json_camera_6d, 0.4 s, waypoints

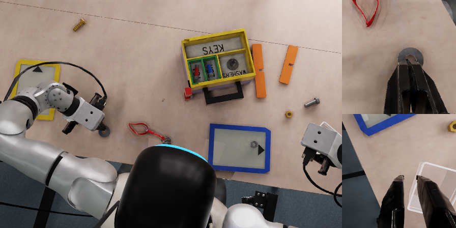R 329 88 819, -24 7 97, 45 -87 18, 15. L -176 34 914, 54 48 69, -53 83 -17, 0. Camera 920, 0 -18 -98
{"right": {"position": [0.329, 0.088, 0.819], "rotation": [-0.858, -0.482, -0.177, 0.454, -0.873, 0.176], "gripper": 0.015}, "left": {"position": [-0.176, 0.034, 0.914], "rotation": [0.656, 0.274, -0.704, -0.527, 0.834, -0.166], "gripper": 0.000}}

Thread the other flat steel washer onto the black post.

{"right": {"position": [0.328, 0.088, 0.819], "rotation": [-0.859, -0.481, -0.177, 0.453, -0.874, 0.177], "gripper": 0.015}, "left": {"position": [-0.178, 0.037, 0.911], "rotation": [0.658, 0.277, -0.700, -0.528, 0.833, -0.167], "gripper": 0.040}}
